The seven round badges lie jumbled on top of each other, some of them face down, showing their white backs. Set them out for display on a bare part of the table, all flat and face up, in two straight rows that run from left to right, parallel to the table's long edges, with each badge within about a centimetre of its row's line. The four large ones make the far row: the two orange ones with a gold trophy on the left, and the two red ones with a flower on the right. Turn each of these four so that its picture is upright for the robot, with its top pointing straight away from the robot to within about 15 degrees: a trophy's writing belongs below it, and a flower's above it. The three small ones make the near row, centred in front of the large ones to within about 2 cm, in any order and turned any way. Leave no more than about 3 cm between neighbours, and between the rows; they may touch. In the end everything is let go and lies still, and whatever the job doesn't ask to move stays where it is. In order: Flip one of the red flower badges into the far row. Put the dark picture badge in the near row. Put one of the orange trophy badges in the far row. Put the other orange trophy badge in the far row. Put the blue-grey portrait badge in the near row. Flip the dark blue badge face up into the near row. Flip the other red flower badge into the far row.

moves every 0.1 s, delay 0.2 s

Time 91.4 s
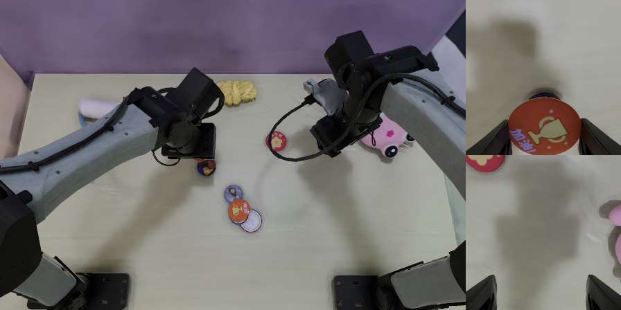C572 R549658305500600499584500554064 L480671306516598511599485496049

L494510516495470500500
L494510515495470501500
L493510514495470501500
L493510515495470501500
L492511515496470502500
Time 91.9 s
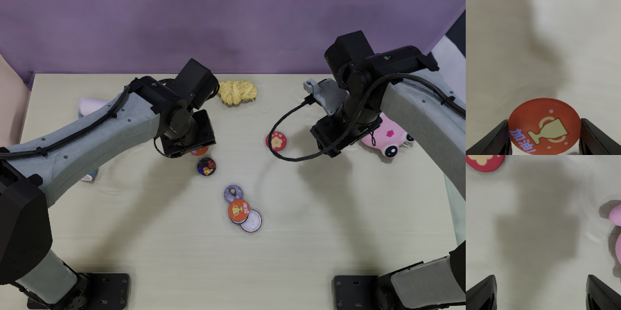C572 R549658305500600499584500554064 L478673310513599508594485530049

L492511515496470502500
L492511514496470503500
L491511514497469503500
L491512514497469503500
L491512513497469504500
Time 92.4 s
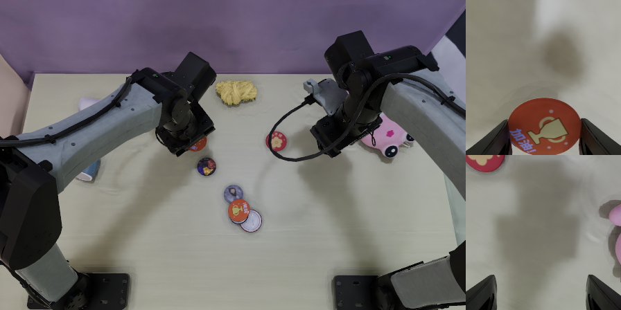C572 R549658305500600499584500554064 L477674313511599506579487560049

L491513513497469504500
L491515512498473504500
L489518512499477504500
L490520510498484504500
L491520507498489505500
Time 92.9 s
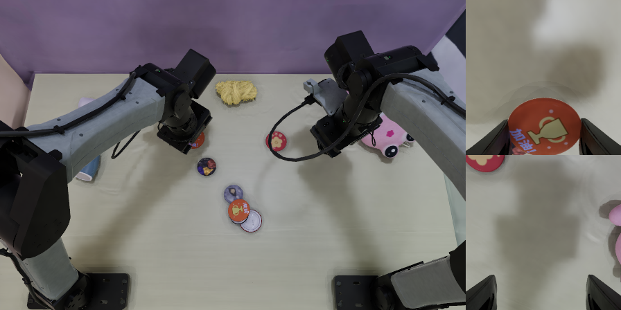C572 R549658305500600499584500554064 L475677315508600505555492583049

L493520505498494505500
L494517505499496505500
L494517505499497505500
L494517505499497505500
L494518504498497504500
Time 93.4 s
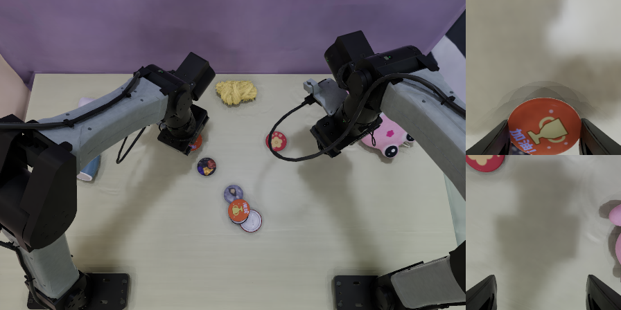C572 R549658305500600499584500554064 L473681315505600502548496588049

L495515505499497504500
L495512506500497504500
L496510506500497503500
L496510506500498503500
L496510507500498503500
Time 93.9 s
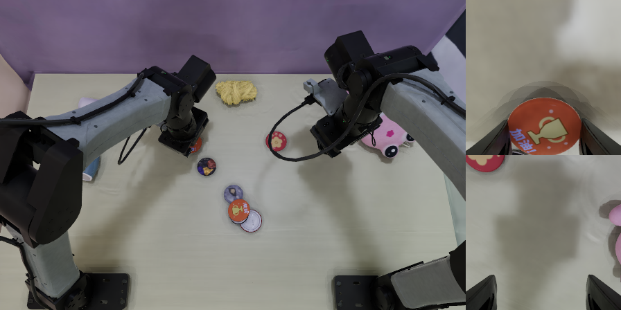C572 R549658305500600499584500554064 L473683315503600500548498588049

L496510506500498503500
L496507506501498503500
L497503505
L499501504
L499501502
hold
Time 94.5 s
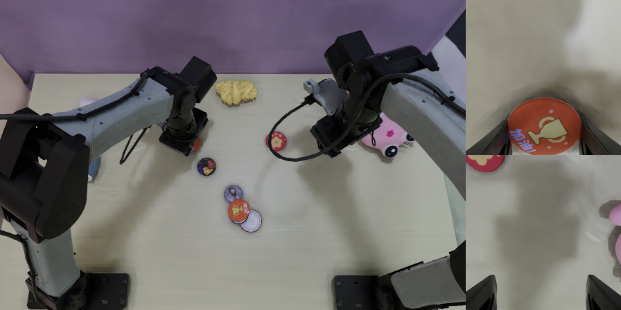C572 R549658305500600499584500554064 L472685316501600500546500589049

hold
hold
hold
L500501500500500500516
L500501500500500500516
L500500499499500500510
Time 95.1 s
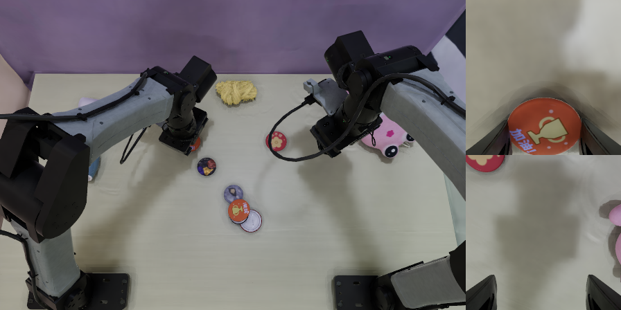C572 R549658305500600499584500554064 L472685316500600501546499589052

hold
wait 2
R489502493499499498500 L502492502502500498500
R477504486499498497500 L503486504503500497500
R467506481499499496500 L503481504504500497500
R462507476498499496500 L504476505506500496500
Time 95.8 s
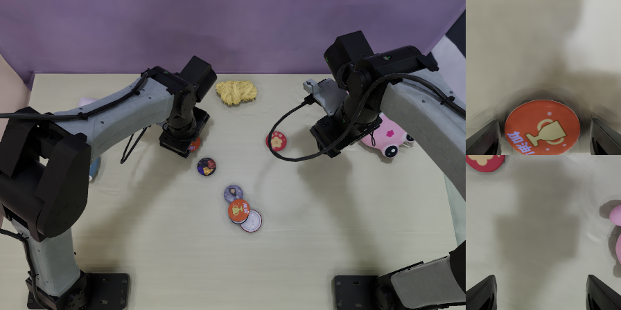C572 R548658305500600499584500554064 L472685317500600501546499589064

R468507478498501496500 L505472506507500495500
R468508478498502495500 L498467503505501496500
R467509478498502495500 L490465499503501498500
R466508478498502495500 L486466498
R466506480499502496500 L479465496502503498500
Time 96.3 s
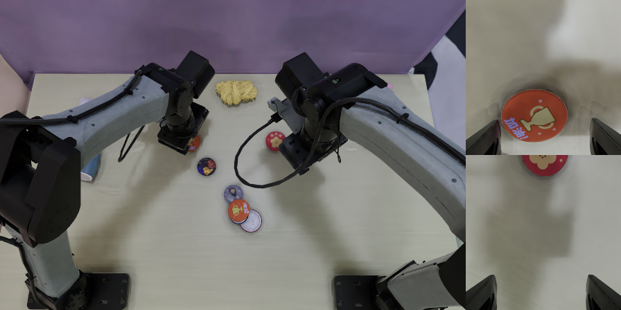C572 R533660297503600498581499558064 L471681318502600504545496589064

R465503483500502496500 L472466492501504499500
R464501487502502497500 L468468488500505499500
R464501488502502498500 L466474483499505500500
R465501487502501497500 L463480478497506500500
R469501488502501497500 L467484478497506500500
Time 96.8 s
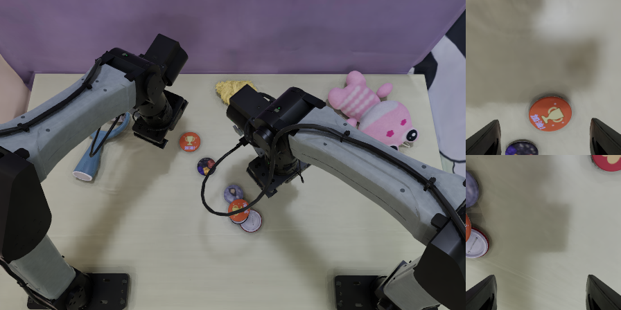C572 R520663287509599494580496560064 L461670318502600505544495590064

R468502488502501498500 L466484478497506500500
R470503489502501498500 L469484478497506500500
R474502491501501498500 L474486479497506500500
R478503492501500498500 L479487482498506500500
R480503494501500498500 L482489482497506500500
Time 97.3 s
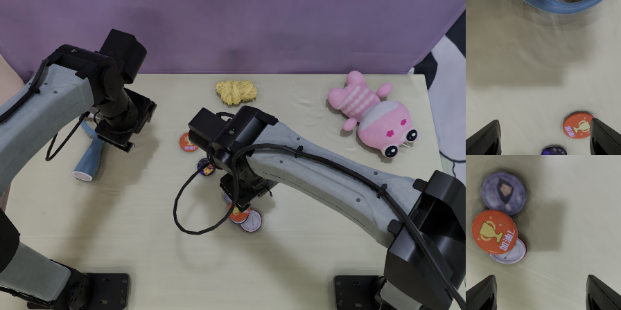C572 R509665281513599493579494561064 L446663313500600502545498589064

R481504493 L483491483497505500500
R483503494 L485492485498504500500
R486502496 L490493486498504500500
R487502497501500500500 L494495487498504500500
R487503497501499499500 L497497488499504499500
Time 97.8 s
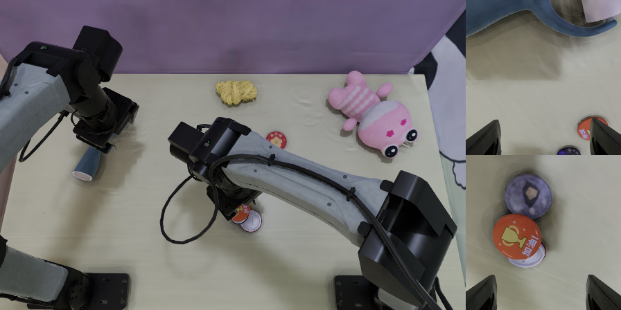C572 R504667278517598492578492562064 L439660311500600499547501588064

R487505496 L498497490500503499500
R488505496501499499500 L499497489
R488505496501499499500 L500498490
R489503498 L500498490
R491501499 L500498493
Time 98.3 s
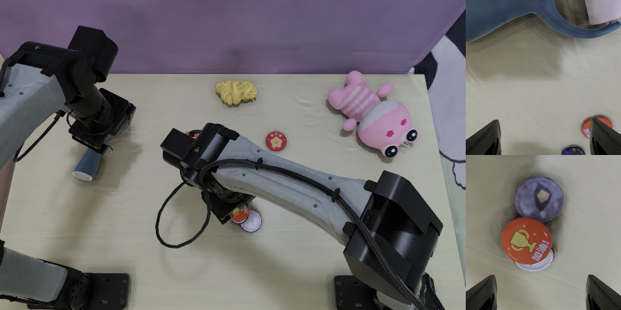C572 R501669277519598491578491562064 L438659310500600499549501587064

R492499500 L501499495
R492498500 L501500497
R495499500 L501501498
R498500500 L501500498
hold
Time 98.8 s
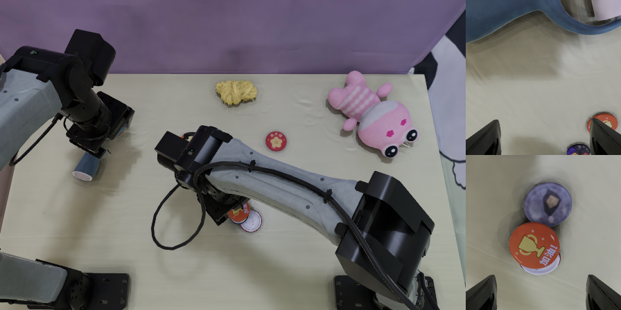C572 R499670276518598492578491562064 L438658308500600499550501586064

hold
hold
hold
R499508498499499498500
R499516497498499497500
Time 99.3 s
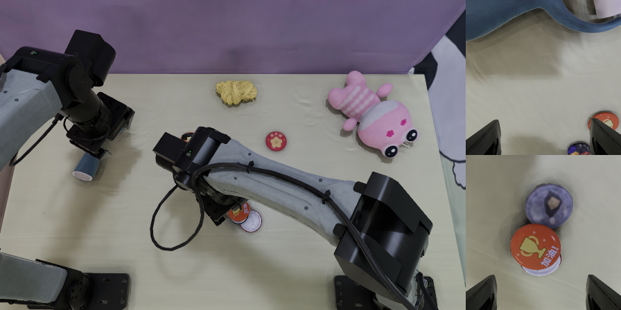C572 R499670277519598492577490562064 L438659308500600499550501586064

R501521496497500496500
R502520496497500497500
R502514497
R503513496498500497500
R505514495497500496500
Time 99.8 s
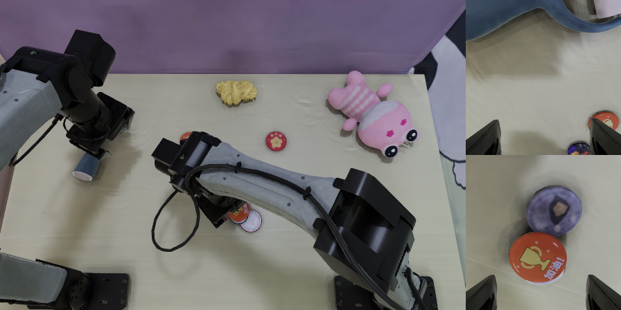C572 R499675276523597490577488563064 L438658308500600499550501586064

R506515495497500496500
R505512497498500497500
R505510497
R505511496498500497500
R506512496497500497500
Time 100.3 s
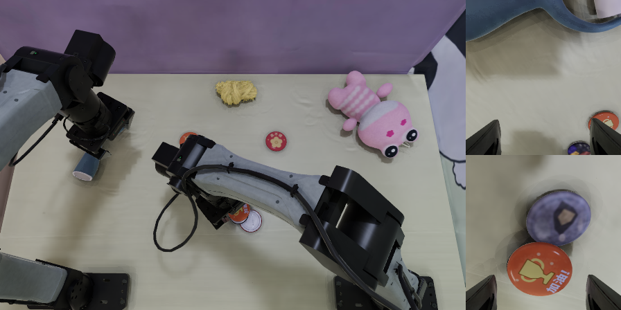C572 R499679275526596488576487564064 L438658308500600499550501586064

R506511496498500497500
R504507497
R504505497
R503505497
R504505497
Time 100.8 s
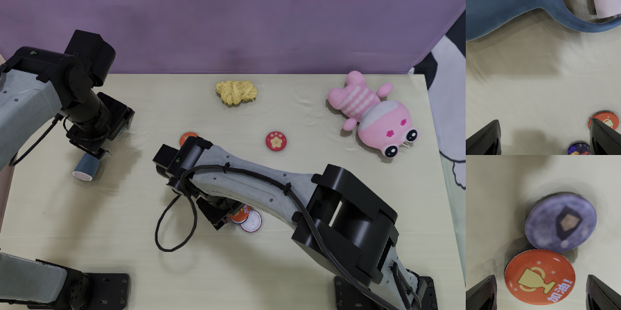C572 R500681275528595487576486564064 L438658308500600499550501586064

R504505498
R505504497
R504504497
R503502498
hold
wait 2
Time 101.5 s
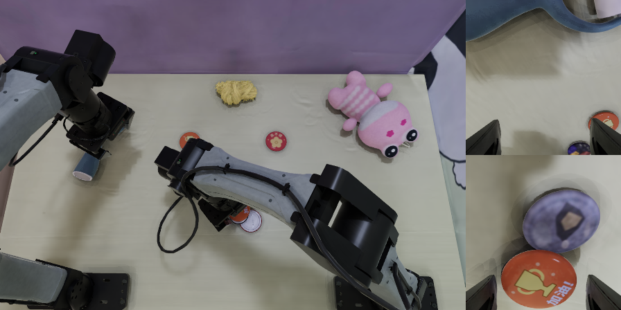C572 R501682274529595487575485564064 L438658308500600499550501586064

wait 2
R500500500500501500495
R500500500500501500495
R500500500499500500490
R500500500499500500490
R499500500500500501490
R499500500500500501490
